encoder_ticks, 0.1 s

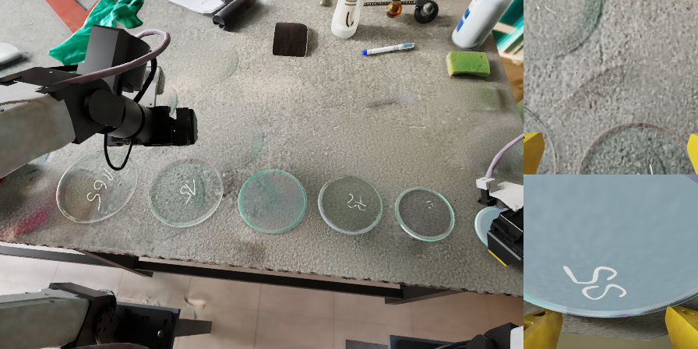R joints -21 104 58 -61 18 -44, 196 -409 13, -37 -18 -91, 43 -90 0, 67. L joints -9 81 53 -36 -7 -14, 330 251 103, 46 6 -88, 12 -99 0, 94. Camera 30 8 556, 45 9 -89, 11 -99 -4
1804,3233,2710,1351,2249,1549,67,1949,2970,2654,1642,1971,1891,94

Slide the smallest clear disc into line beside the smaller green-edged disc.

1827,3259,2746,1346,2202,1596,67,1949,2970,2654,1642,1971,1891,94
